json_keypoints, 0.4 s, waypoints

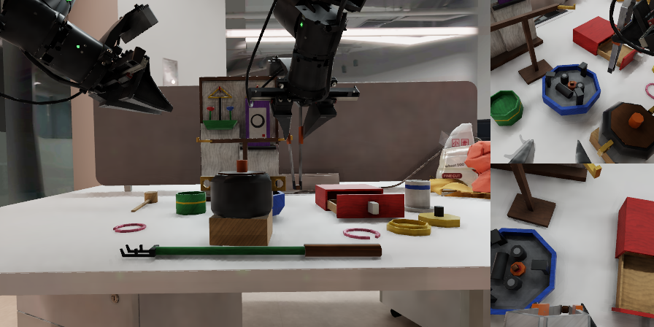R 488 -83 153, 70 10 -70, 15 -99 1, 27. L 407 123 189, 66 -63 -42, -69 -72 0, 28. Camera -32 -14 118, 100 3 -3, 3 -100 -2
{"right": {"points": [403.8, -95.3, 237.2, 484.6, -59.8, 152.6, 491.7, -106.2, 152.9]}, "left": {"points": [328.0, 197.9, 239.0, 390.1, 105.2, 188.7, 423.2, 139.8, 188.6]}}

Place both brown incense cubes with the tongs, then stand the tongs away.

{"right": {"points": [419.7, -46.2, 244.8, 501.9, -18.8, 159.9, 506.5, -54.9, 160.4]}, "left": {"points": [328.2, 198.0, 238.9, 390.2, 105.2, 188.6, 423.6, 140.2, 188.5]}}
